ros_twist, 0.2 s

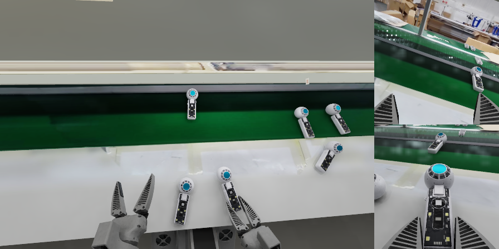R 267 -119 54, 80 22 -55, 26 -97 -1, 50. L 358 252 160, 93 -2 -36, 11 -94 33, 119. Camera 288 116 758, 42 -9 -90, -6 -100 7

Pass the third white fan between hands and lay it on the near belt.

right_twist: {linear: {x: 0.056, y: 0.072, z: 0.153}, angular: {x: 0.00, y: 0.03, z: 0.00}}
right_gripper: {position: 0.010}
left_twist: {linear: {x: 0.000, y: 0.000, z: 0.000}, angular: {x: 0.00, y: 0.00, z: 0.00}}
left_gripper: {position: 0.119}
